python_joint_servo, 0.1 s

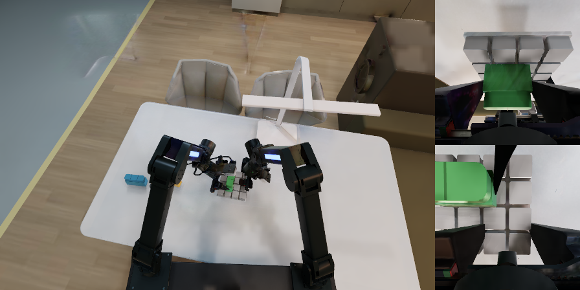R joints 21 135 83 -26 -14 121, 393 -39 95, 3 32 -95, 99 -14 -1, 56. L joints -20 134 76 -23 42 78, 356 18 126, -11 -67 -73, 99 -16 -1, 62. Camera -121 33 1109, 56 4 -83, 6 -100 0
right.servo_j([0.373, 2.361, 1.453, -0.458, -0.250, 2.105])
right.gripper.move(0.056)
left.servo_j([-0.352, 2.338, 1.324, -0.396, 0.726, 1.361])
left.gripper.move(0.062)

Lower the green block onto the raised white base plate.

right.servo_j([0.374, 2.360, 1.448, -0.452, -0.253, 2.105])
right.gripper.move(0.016)
left.servo_j([-0.349, 2.339, 1.322, -0.396, 0.725, 1.364])
left.gripper.move(0.084)
